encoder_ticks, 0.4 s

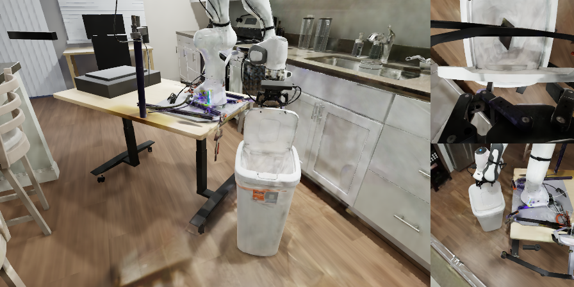R joints -18 3 9 -164 3 168 -121, 351 -57 -128, 0 0 -100, -94 -35 0, 88. Camera 689 -1147 314, -45 75 -49, 86 52 0
1846,2080,2152,185,2081,3956,672,88

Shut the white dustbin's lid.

1786,2231,2097,304,2041,3982,587,88
